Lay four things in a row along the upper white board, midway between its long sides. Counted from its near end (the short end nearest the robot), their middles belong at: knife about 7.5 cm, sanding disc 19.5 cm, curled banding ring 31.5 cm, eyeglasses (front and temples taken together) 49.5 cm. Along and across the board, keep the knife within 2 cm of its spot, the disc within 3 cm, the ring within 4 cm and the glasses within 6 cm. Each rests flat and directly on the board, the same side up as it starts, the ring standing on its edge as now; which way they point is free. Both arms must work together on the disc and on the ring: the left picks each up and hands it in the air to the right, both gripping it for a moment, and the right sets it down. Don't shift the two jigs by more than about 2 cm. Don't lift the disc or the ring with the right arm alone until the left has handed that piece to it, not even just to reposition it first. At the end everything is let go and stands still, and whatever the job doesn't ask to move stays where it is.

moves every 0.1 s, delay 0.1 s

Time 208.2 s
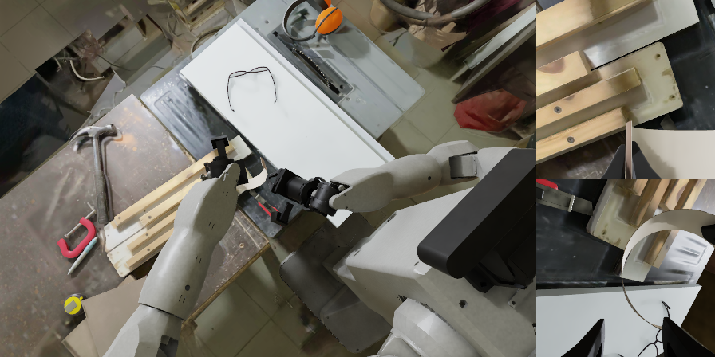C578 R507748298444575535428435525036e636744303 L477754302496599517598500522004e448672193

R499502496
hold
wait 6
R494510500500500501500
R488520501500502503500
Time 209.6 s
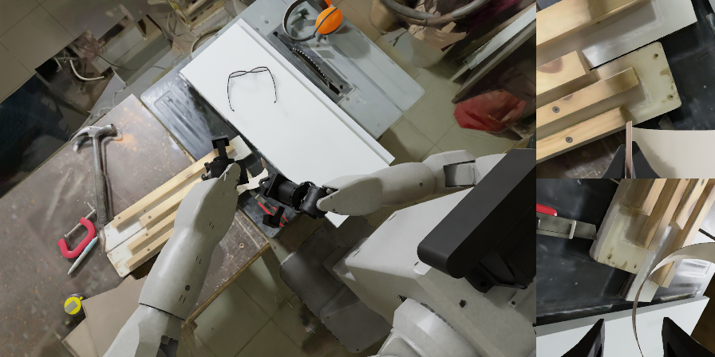C578 R501758299443574535431433528036e635746296 L477754302496599517598500522004e448672193

R496508495499500500500
R495505501
R495505503e499502490
R495505504e498502489
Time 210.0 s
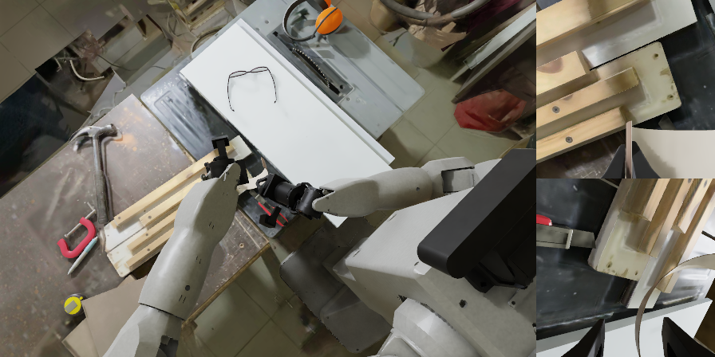C578 R499761298443574535431434528036e635747292 L477754302496599517598500522004e448672193

R496505501
R496505500
R495505502
R496503502
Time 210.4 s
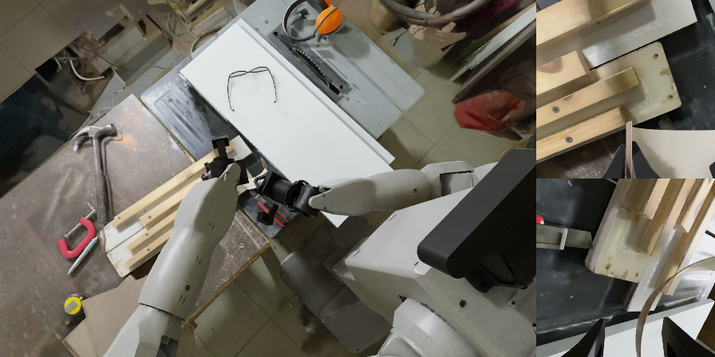C578 R498763299443574535431434528036e634748290 L477754302496599517598500522004e448672193

R497500500500500501463
R498498500501500501463
R499498500500500500478
R499499501500500500492 L498499501
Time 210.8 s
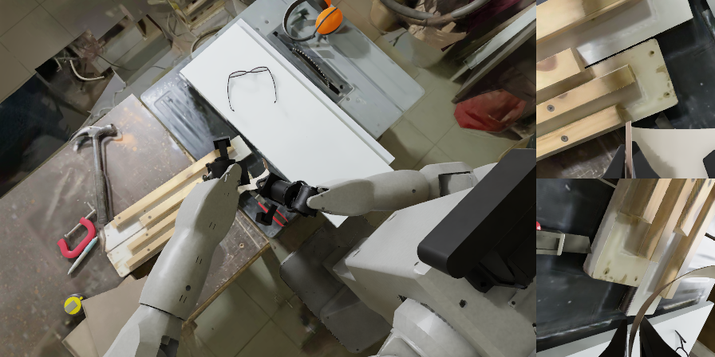C578 R497763299442574535431433528008e634748290 L478755302497599516598499521004e448673193

R499498500500500501492
R499499500500500501492
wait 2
R499498500
R499498499
hold
L500500500500500500535
L500501500500500500535
L500501500500500500526
L502501499500500500507
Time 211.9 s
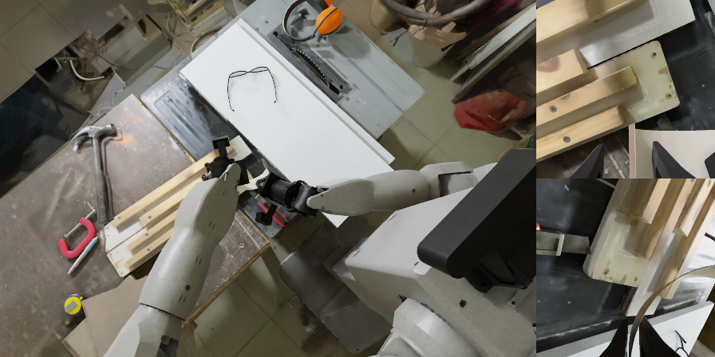C578 R497763299442574535431433528008e634748290 L477755302497599517598499522037e448673193

hold
hold
hold
L502485496
L501471493
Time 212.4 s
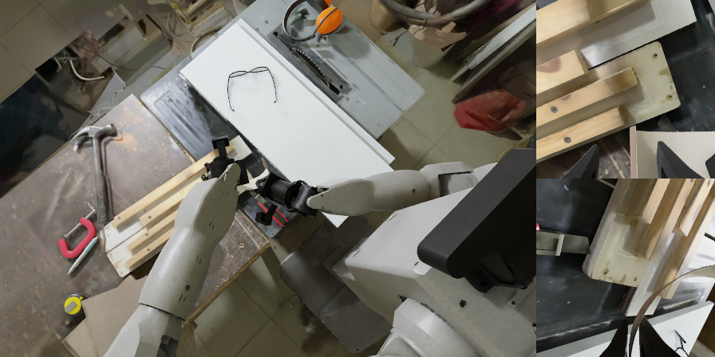C578 R497763299442574535431433528008e634748290 L478754302497599516597500522037e447672193

L501467493
L487476486502505501500
L482489474501510500500
L481497471500507500500
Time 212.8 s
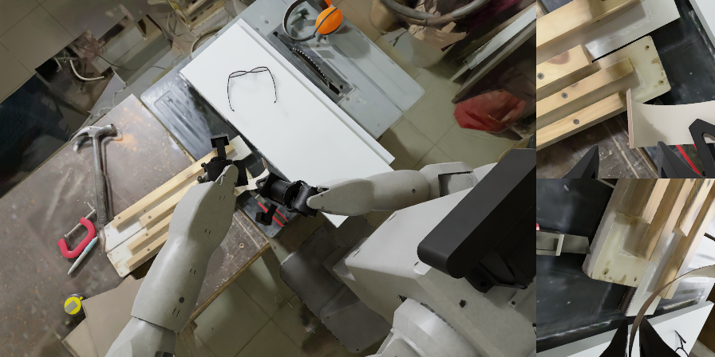C578 R497763299442574535431433528007e634748290 L477744299498598519599498516037e447667188

R508500509494502499493 L481504471500509500540
R515499518488503498493 L478503475503514501540
R515498520490503499493 L480499482503514501538e502480475
R516500518490502499493 L476502475502514501519e506492465
